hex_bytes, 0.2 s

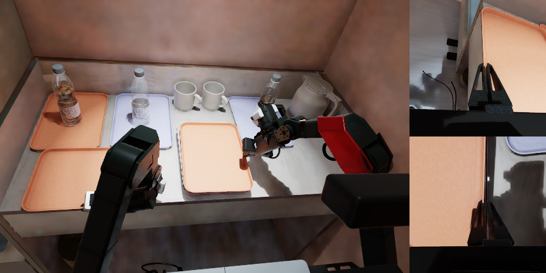R 238 662 587, -30 89 34, 95 28 10, 2. L -232 686 358, -87 49 3, -14 -31 94, 1. Camera 719, 10 71 70, 99 -14 0

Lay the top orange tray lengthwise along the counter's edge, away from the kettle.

800800800800800800FFF7BE7E98208298167E3FFF
